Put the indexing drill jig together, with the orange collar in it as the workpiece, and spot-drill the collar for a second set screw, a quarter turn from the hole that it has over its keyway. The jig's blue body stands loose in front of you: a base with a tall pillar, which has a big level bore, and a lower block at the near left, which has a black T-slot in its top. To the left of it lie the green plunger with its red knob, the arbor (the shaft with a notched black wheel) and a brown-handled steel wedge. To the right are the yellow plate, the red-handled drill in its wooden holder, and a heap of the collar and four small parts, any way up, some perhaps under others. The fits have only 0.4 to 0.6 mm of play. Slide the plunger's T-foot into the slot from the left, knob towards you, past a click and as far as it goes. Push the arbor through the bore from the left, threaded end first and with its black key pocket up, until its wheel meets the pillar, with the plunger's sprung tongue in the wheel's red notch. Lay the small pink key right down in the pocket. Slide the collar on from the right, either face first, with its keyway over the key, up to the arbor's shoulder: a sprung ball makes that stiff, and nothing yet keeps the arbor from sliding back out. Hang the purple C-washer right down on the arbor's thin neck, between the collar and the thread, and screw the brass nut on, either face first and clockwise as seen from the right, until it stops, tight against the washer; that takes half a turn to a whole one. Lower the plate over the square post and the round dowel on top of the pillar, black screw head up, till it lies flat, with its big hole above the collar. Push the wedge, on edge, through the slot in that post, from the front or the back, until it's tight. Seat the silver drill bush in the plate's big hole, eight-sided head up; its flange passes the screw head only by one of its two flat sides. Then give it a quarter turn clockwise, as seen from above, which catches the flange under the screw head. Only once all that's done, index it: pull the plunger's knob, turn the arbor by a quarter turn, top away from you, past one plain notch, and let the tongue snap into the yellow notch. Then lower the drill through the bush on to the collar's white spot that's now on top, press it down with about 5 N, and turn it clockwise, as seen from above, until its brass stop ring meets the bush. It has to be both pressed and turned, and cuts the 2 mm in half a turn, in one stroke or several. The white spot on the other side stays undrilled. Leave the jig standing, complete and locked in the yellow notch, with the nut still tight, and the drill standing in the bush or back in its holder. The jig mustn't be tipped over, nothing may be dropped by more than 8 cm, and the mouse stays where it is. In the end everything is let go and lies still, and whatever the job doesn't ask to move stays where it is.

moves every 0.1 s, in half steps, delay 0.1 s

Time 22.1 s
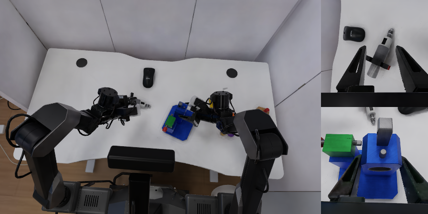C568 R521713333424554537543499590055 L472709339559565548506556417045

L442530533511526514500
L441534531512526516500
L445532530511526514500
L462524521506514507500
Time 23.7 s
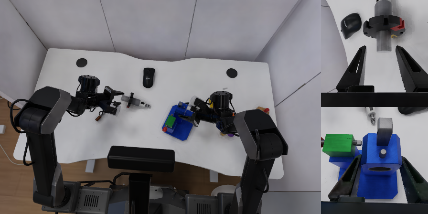C568 R521713333424554537543499590055 L455721350563568537465568435045

L506510501
L503506497
L502506498
L502506498
L502506498
L502504498
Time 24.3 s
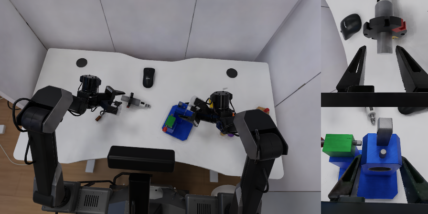C568 R521713333424554537543499590055 L456721351563568537465568435045

hold
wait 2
L500512502500498502500
L503522505501496504500
L507526505
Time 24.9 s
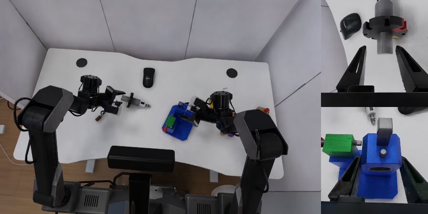C568 R521713333424554537543499590055 L456722352562568538465568436045

L509524502
L509520504
L507514505
L510510506
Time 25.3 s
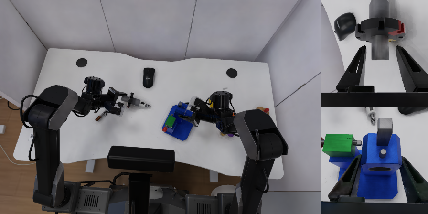C568 R521713333424554537543499590055 L458727352561569537464567435045

L510510508
L510510508
L507508505
L503504503500500500469
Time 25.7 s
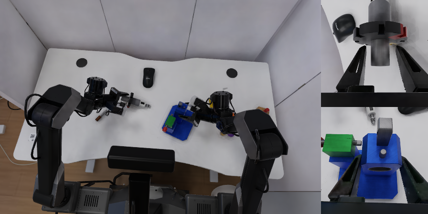C568 R521713333424554537543499590055 L459729353561570537464567435045

L501500504500500500469
L500498502500498500482
L500500498498500500489
L500500500498500500489
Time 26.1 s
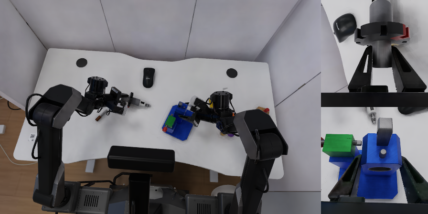C568 R521713333424554537543499590055 L459729354561569538465567435026

L500500498498500500489
hold
hold
hold
hold
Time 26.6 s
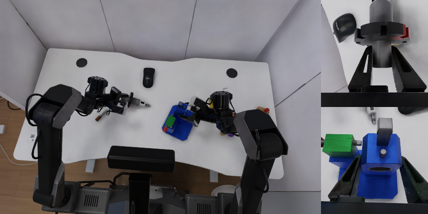C568 R521713333424554537543499590055 L459729354561569538465567435026

L502488500
L502476500
L522462499500506492490
L542448503501512485490
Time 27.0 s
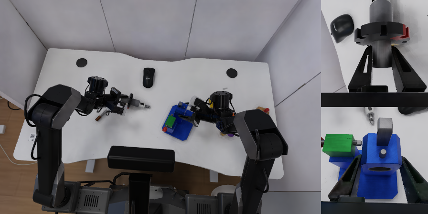C568 R521713333424554537543499590055 L459728352561571535464564432026

L563444509501516477490
L576450510500518473490
L559466509502514479490
L557478506500514480490
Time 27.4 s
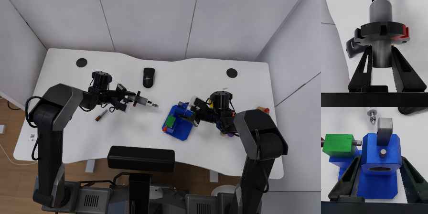C568 R521713333424554537543499590055 L470720352573563527466567434026

L558480502496516480490
L556478504498514482490
L538482504501508487490
L531486503502506489490
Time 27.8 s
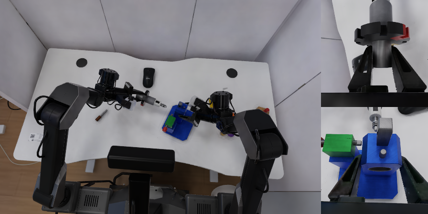C568 R521713333424554537543499590055 L480718351581556518468568434026

L531484503502506489490
L531482503504508489490
L528484504504506491490
L521490504503502493490
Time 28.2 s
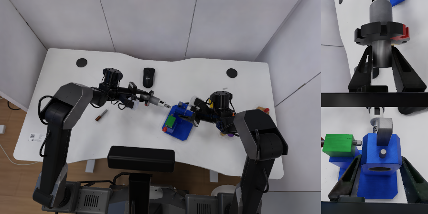C568 R521713333424554537543499590055 L484717351584552514469569434026

L520492500
L518494500
L516494499
L516496497
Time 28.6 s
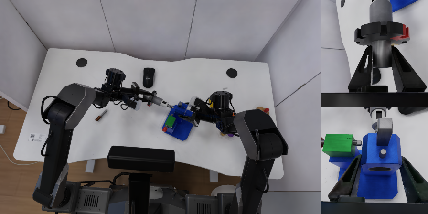C568 R521713333424554537543499590055 L487717350585550514469569435026

L512492499
L508492500
L503492503
L503492505
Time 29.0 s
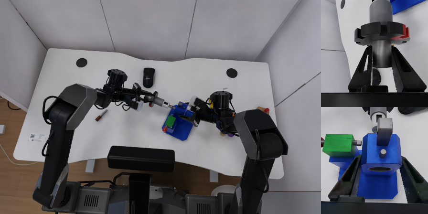C568 R521713333424554537543499590055 L489717350585550513469569435026

L503492505
L503492503
L502494502
L500494502
L500496502
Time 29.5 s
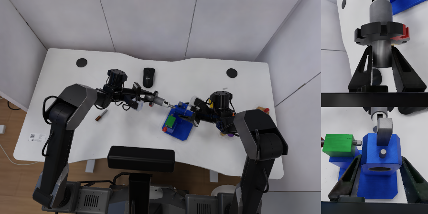C568 R521713333424554537543499590055 L489717350586550514470570435026

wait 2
L509496496
L519496494503502497490
L532496487
L537500482
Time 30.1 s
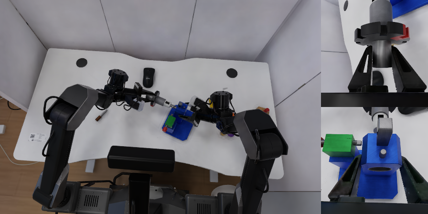C568 R521713333424554537543499590055 L491716350586548514471572437026

L527504484
L524504487
L522504489
L522504487
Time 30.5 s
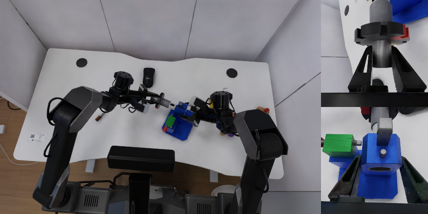C568 R521713333424554537543499590055 L496715347587548514471572437026

L520504487
L516504490
L517504492
L515504493
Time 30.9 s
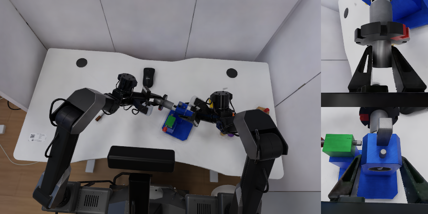C568 R521713333424554537543499590055 L500715345587548514470572437026

L515504493
L511504495
L507504496
L504502499
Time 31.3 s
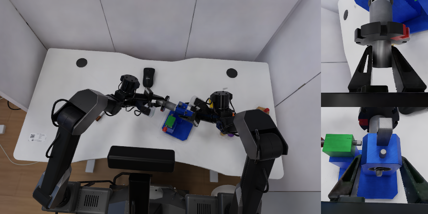C568 R521713333424554537543499590055 L502715344586548514470571437026

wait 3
L504502499
L506502499
L510502498
L512500497
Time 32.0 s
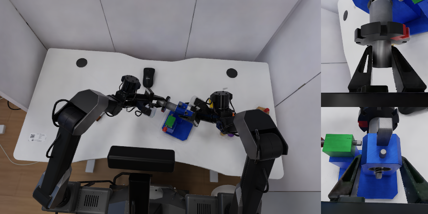C568 R521713333424554537543499590055 L503716343586549514470571437026

L512500497
L512498499
L512498499
L512498497
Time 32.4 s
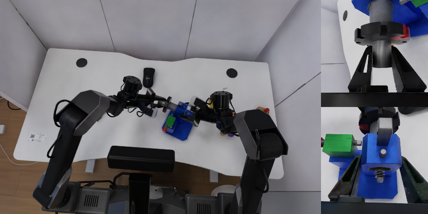C568 R521713333424554537543499590055 L504716343586549514470571437026

L508500498
L506500499
hold
hold
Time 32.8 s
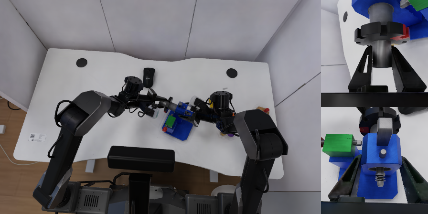C568 R521713333424554537543499590055 L505716342586549514470571437026

hold
L506498499
L511498495
L519498492502502500490
L524498489
L526498488
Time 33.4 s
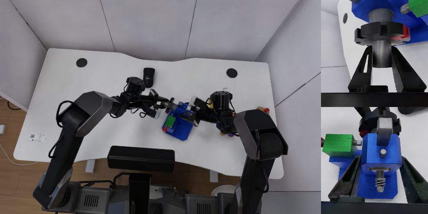C568 R521713333424554537543499590055 L508716342586549514470572437026

L524498489
L521498491
L517498492
L517498492
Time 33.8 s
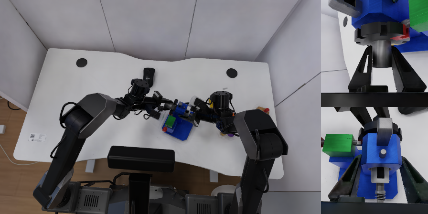C568 R521713333424554537543499590055 L512716340586549514470572437026

L515498493
L511498495
L505498497
L504498499
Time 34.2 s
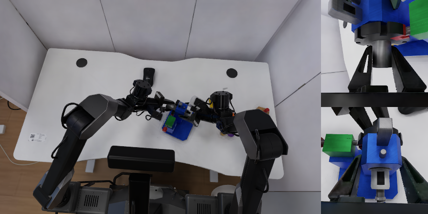C568 R521713333424554537543499590055 L513716339586549514470572437026

L500498500
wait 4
R500500500500500500522
R500500500500500500521
R500500500500500500514
hold
